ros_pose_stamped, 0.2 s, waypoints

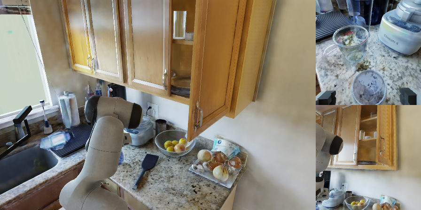R 434 428 165, 37 52 -77, 82 -57 0, 77. Camera -247 -493 938, 70 59 -40, 64 -77 0
pose: {position: {x: 0.4342, y: 0.4277, z: 0.1651}, orientation: {x: -0.834, y: -0.435, z: -0.301, w: 0.157}}
gripper: {position: 0.0769}

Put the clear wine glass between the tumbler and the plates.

pose: {position: {x: 0.4399, y: 0.4320, z: 0.1487}, orientation: {x: -0.835, y: -0.431, z: -0.304, w: 0.157}}
gripper: {position: 0.0780}
